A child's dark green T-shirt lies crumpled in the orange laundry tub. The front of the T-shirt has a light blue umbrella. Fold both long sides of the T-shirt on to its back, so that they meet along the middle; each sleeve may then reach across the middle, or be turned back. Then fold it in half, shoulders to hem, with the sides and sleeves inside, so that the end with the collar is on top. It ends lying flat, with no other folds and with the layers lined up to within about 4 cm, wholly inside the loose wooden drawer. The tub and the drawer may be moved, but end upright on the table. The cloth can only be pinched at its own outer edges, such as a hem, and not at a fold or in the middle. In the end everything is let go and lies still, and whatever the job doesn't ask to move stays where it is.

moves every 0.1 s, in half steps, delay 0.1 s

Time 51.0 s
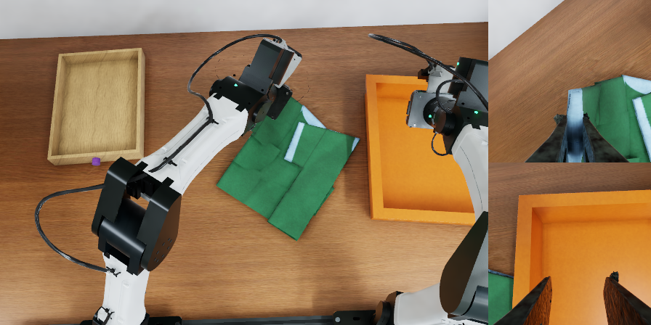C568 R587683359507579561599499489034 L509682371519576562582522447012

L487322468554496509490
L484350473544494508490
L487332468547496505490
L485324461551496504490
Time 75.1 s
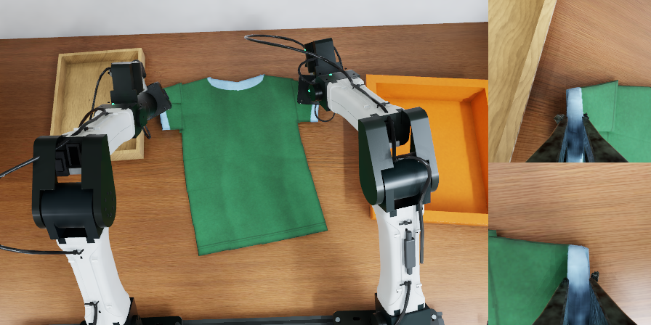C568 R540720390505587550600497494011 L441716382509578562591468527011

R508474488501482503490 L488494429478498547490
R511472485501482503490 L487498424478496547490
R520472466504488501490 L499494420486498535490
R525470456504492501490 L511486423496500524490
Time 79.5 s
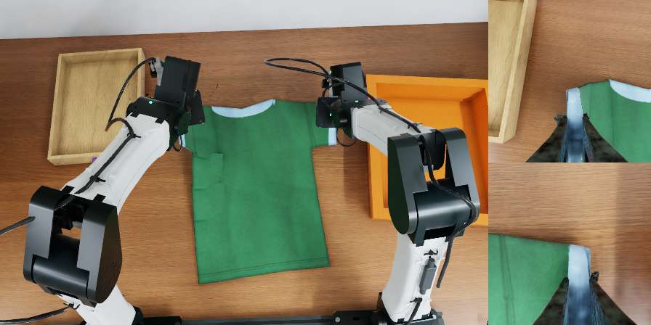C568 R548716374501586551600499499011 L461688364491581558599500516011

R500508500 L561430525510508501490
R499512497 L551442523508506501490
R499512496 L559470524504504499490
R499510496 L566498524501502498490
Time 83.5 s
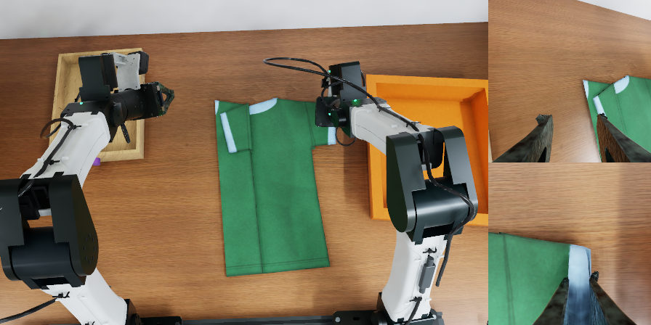C568 R548717374502586550600499498011 L451691371546568557587454484038

L472498520507520504500
L477498518505518504500
L479500518505518504500
L479500518505516504500
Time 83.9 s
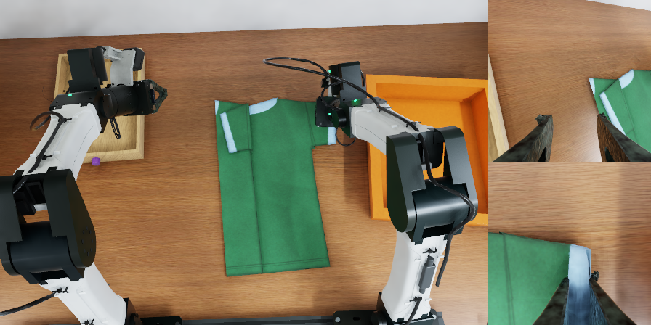C568 R548717374502586550600499498011 L448689372548569554588458477038

L477502518503516503500
L480504516504514501500
L486506516504510499500
L491506514503508497500
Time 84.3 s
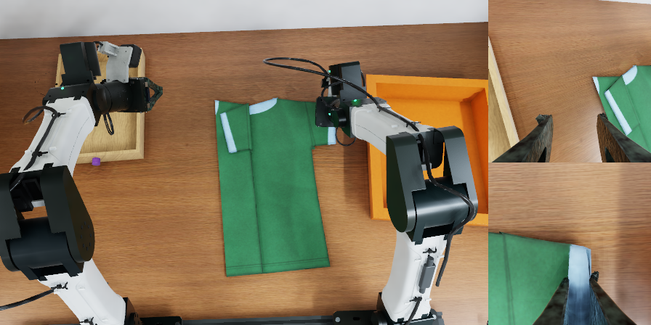C568 R548717374502586550600499498011 L446688373548570553588461472038

L494508513501506496500
L494508513499506496500
L492508512499506496500
L493508508
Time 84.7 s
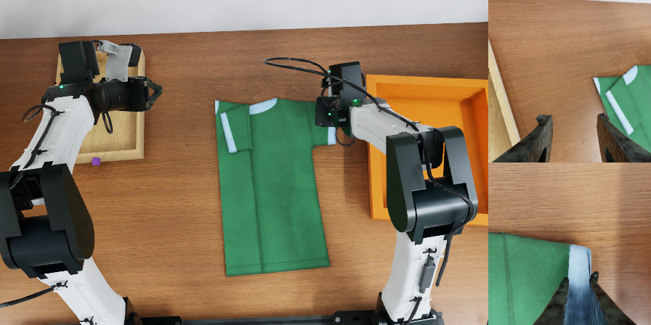C568 R548717374502586550600499498011 L445688373549570553587461471038

L497504503
hold
hold
hold
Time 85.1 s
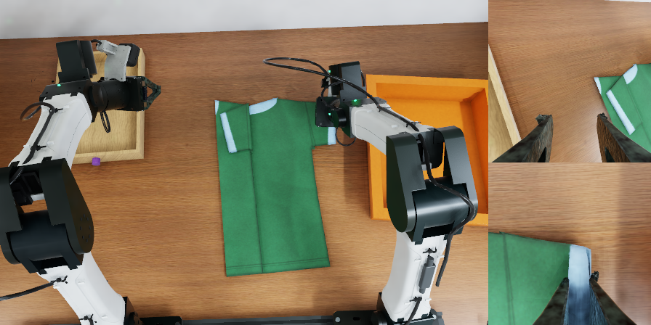C568 R548717374502586550600499498011 L445689374551569552586460469038

hold
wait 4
R492472499504500499490 L499500502501504504500
R481442500508500501490 L499502502502510507500
R473416504513500500490 L499502504505514510500
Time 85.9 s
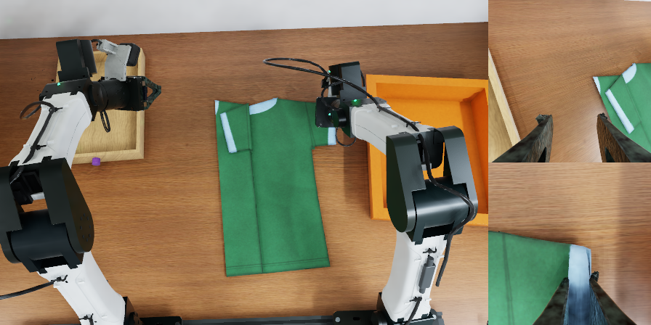C568 R548717373502587549600499499011 L445689374551569551586460468038

R466386512521502501490 L501502503506518513500
R464364520527504502490 L501500503506520515500
R469368517527504502490 L501500504506520515500
R465378511523504501490 L501500504508520515500
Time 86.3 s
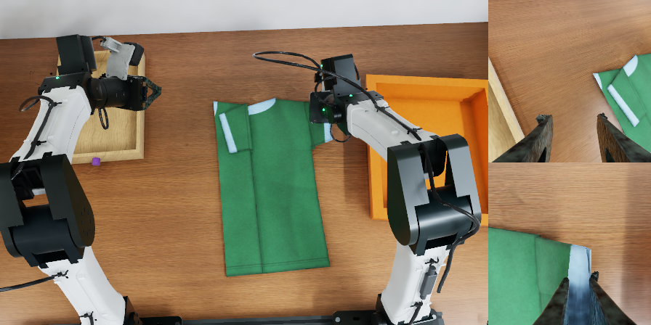C568 R542707373500585552600499501011 L445689374552572547585464461038

R458388507517502499490 L501502504510520516500
R456398505515500501490 L501502503508520515500
R449396506516500501490 L501502503508520515500
R448394504518500504490 L503504505507520517500
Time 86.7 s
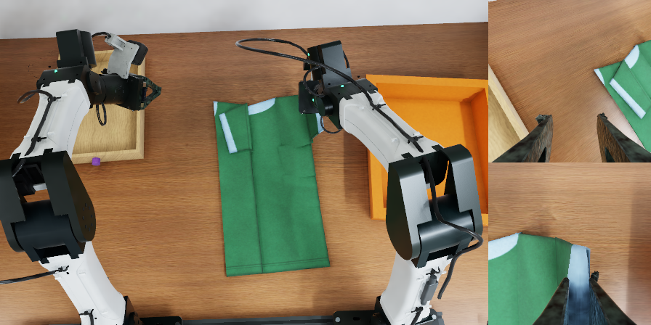C568 R535696374500584554600498504011 L445689375552573544582470452038

R449398502518500504490 L503504505507520517500
R443400500518498504490 L503504503507522517500
R437404500516498503490 L505506504506524519500
R449416500516500503490 L505504504508520515500
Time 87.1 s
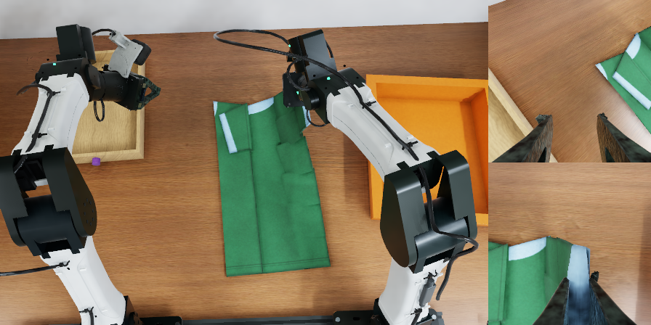C568 R525687374497583556600498508011 L445689375552576540579476444038

R441440499513502504490 L505504504507520517500
R438468496509502505490 L506506502506522519500
R450480498507504504490 L505504504505520516500
R444502496503504503490 L508506503507522517500
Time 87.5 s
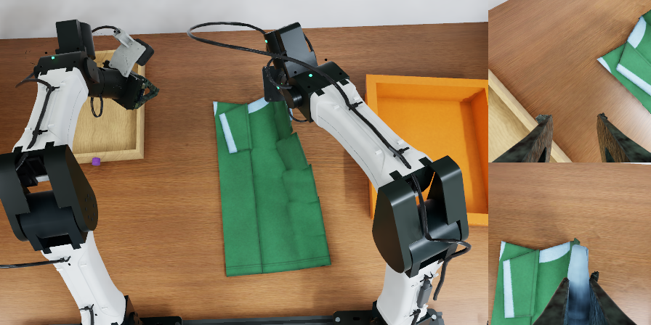C568 R514679373493580560599499512011 L444689375550578537575482436038

R440522497501504503490 L509506503507524517500
R451520496 L512506502506520515500
R453528497501504509490 L514506503505522516496
R456530505503506516490 L515506501504526518500
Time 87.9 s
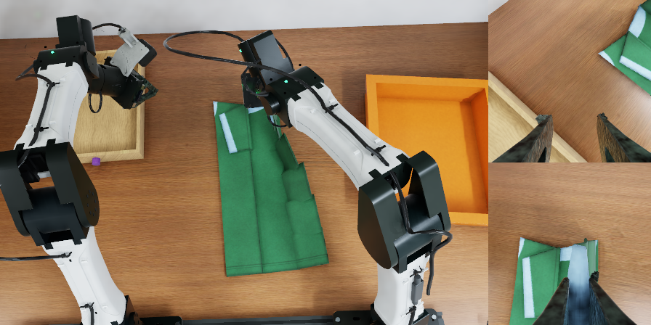C568 R504683372491580559599501514011 L444689376548580534570488429037

R466550501501508523490 L513506504506530521500
R472578491495508528490 L511508504508530521500
R492594480489506532490 L511508504510532522500
R505598478486506535490 L512508502508532521500
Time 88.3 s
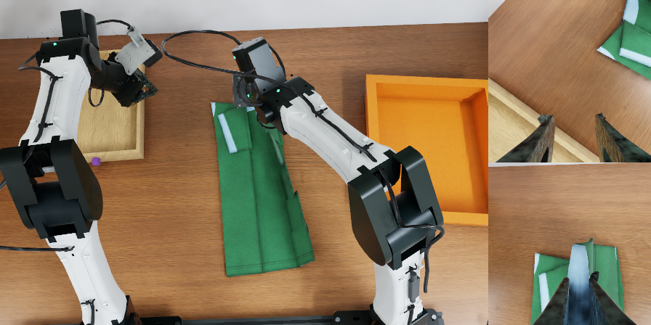C568 R498687375482575564598513513011 L445689376546583530561495421035

R522584478484504543490 L511508504507532523500
R543570485482506549490 L511508504507532523500
R554560484480506553490 L509508503507532523500
R552546483482504555490 L509508503508532521500
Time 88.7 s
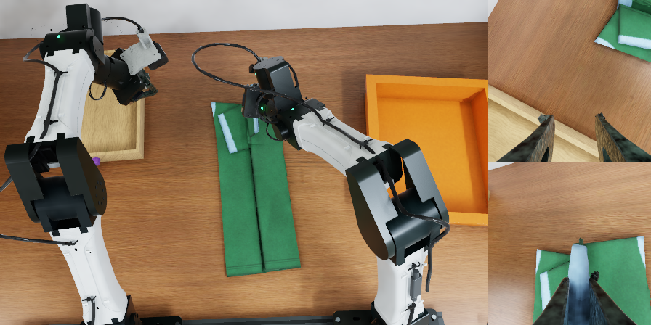C568 R502699375468571563593534510011 L445689377542587526549503413035

R542536480484500556490 L509510503508532521500
R537532478484498556490 L510510501507532523500
R525530475484498541514 L512510502507532523495
R516534472485498527507 L512508502507532523495
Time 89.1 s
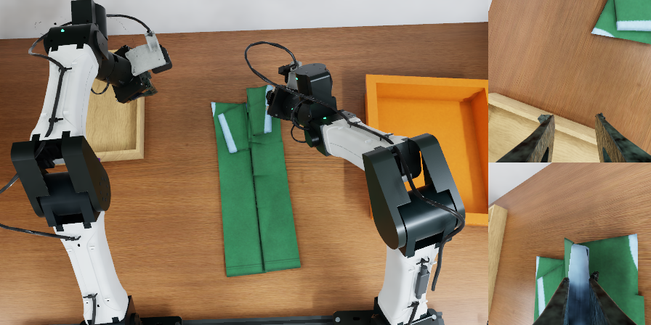C568 R511702376451561563581558507012 L446690377537590524535510407034

R507526473487498515524 L510508501505532523500
R508518477489498509516 L508510501505532523500
R533496482491500503512 L508510503505530523500
R556476483492502497500 L510510501506530521500
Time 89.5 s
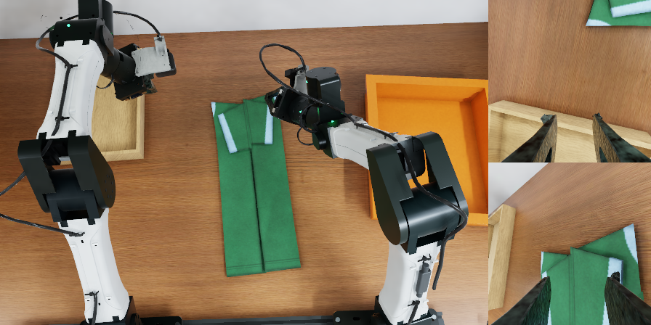C568 R512704375446560559576564505036 L446690377532592521520515403031

R555462487 L511508499504524518500
R535444470513486494500 L511508499503524518500
R518442447520468490500 L509508499502526520500
R506462418520456485500 L510510501504528520500
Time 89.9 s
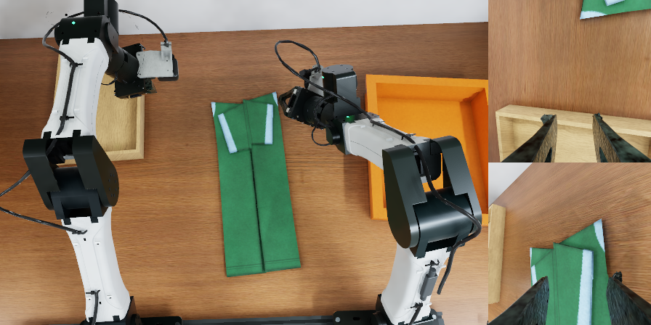C568 R520703372447564556578562503038 L447690378527594520508519402031

R500476405522450484500 L512510502505530523500
R494482399522448484500 L521512501505530523500
R492484396525446483500 L527514501503532522500
R494482399527446484500 L540520501503524518500
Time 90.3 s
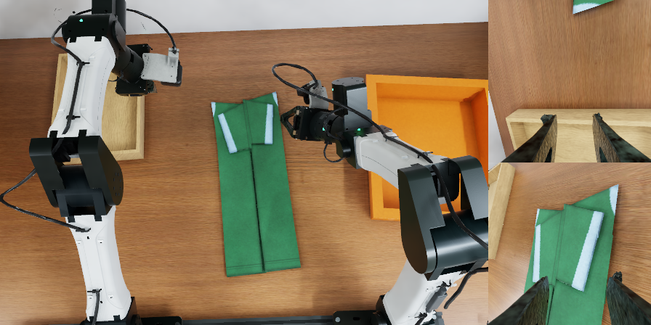C568 R520701359440565547580555525038 L448691378521596520493522403031

R494482399527444484500 L547524503500514513500
R492484398527444484500 L561528499497506508500
R492484398528444486500 L571534502498502506500
R490486398528444486500 L577536502
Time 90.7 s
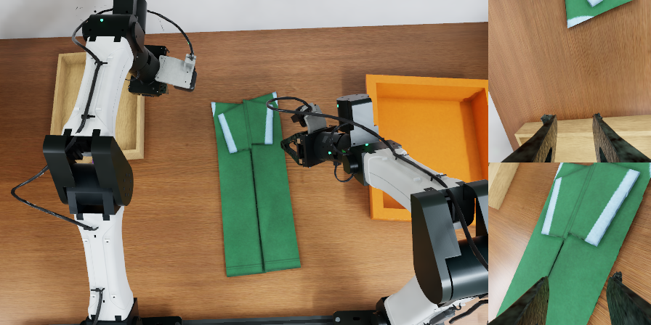C568 R519701344435567536575545549038 L455693378519596519482522404031

R490488398528444486500 L580540499495496503500
R490490398528444486500 L579544497495496503500
R486492396528442486500 L578542501495494503500
R486492396528442486500 L579536503497494503500
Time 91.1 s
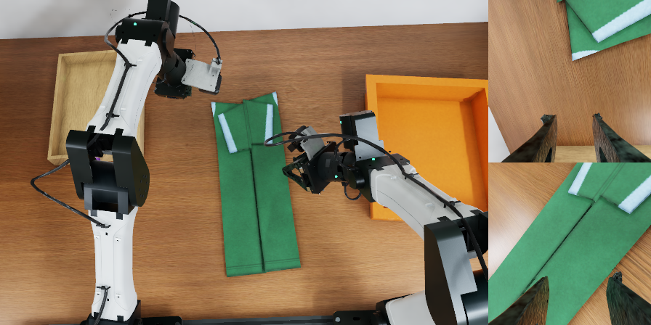C568 R518700329433570525563534570038 L468697379519597518480522404031

R486494396528442486500 L580530506499494504500
R488496397525444487500 L556520502499494504500
R490498396525444487500 L530512499499492504500
R494502397526446485500 L509504499499492502500
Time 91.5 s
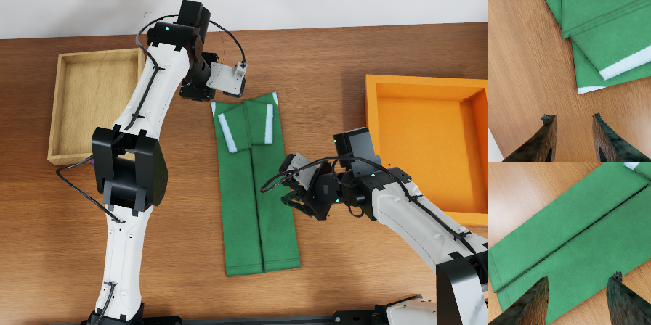C568 R516699314434574513543523587038 L479702380518597517480521404031

R495504399526446485500 L504502499501494503500
R499506407524452485500 L503504497
R502510418521458486500 L503504497
R504510432517464487500 L501504496
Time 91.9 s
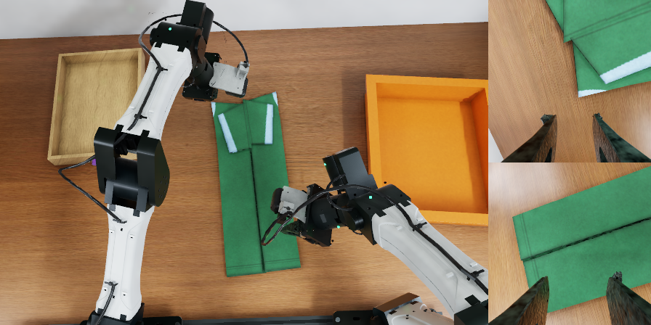C568 R514698299437578503519511598038 L479702380518597518481521404031

R505512453511476491500 L499504496
R507512460509480492500 L501502496
R508512458506484494500 L501500496
R506512456506484494500 L503496497
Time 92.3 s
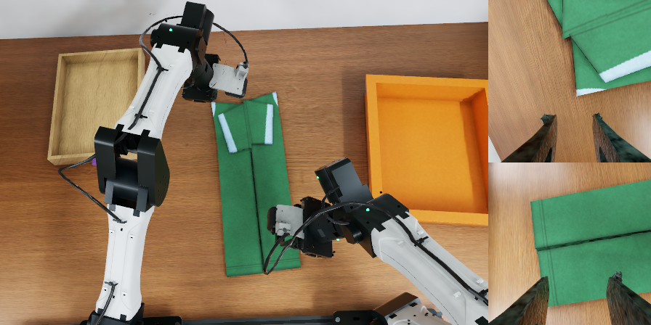C568 R513698293440580500506505600038 L479703380516597518483520404031

R507510460506486494500 L503492499
R508512463504488493500 L504488501
R509512465504488495500 L504486501
R509514465504488495500 L504486501
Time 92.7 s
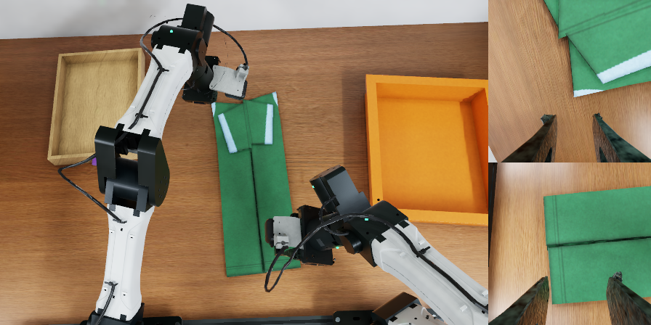C568 R513698289442582498499501600038 L479704379516597517483519403031

R509512465504488495500 L504486501
R508512469501492496500 L503488503
R508512477 L501488503
R508512482 L501488503
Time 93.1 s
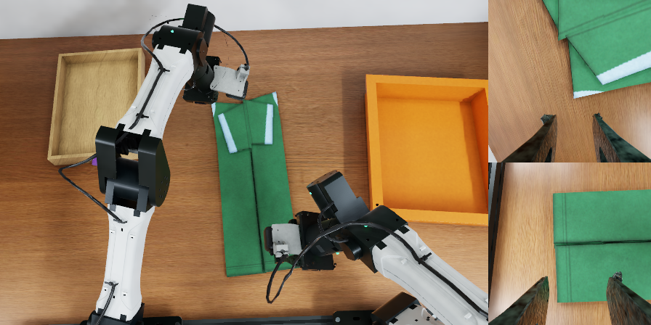C568 R513698286444583497495500600038 L479704379516597517483519403031

R510512482 L501488503
R510512482 L501494503
R508512482
R506508487
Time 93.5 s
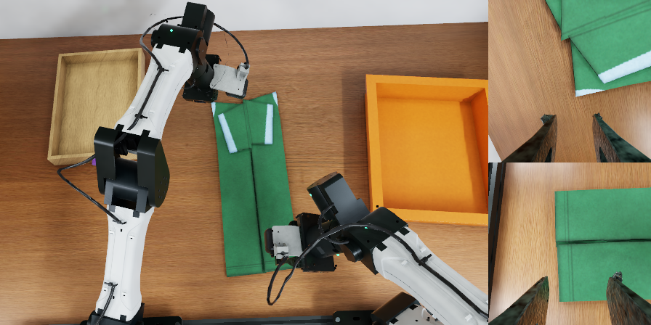C568 R513699285444583497494500600038 L479702379516597518483521404031

R503504492
R501502496
hold
hold
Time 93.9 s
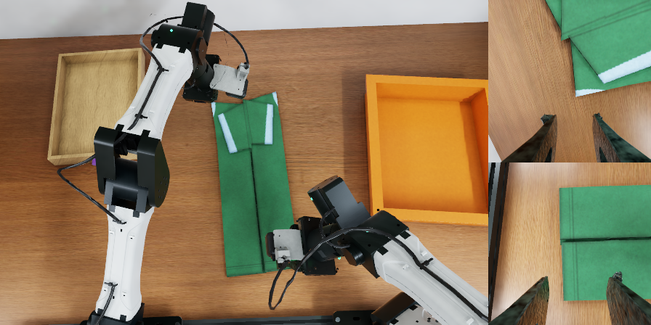C568 R514700284444583496494500600038 L479702379516597518483521404031

hold
hold
hold
hold
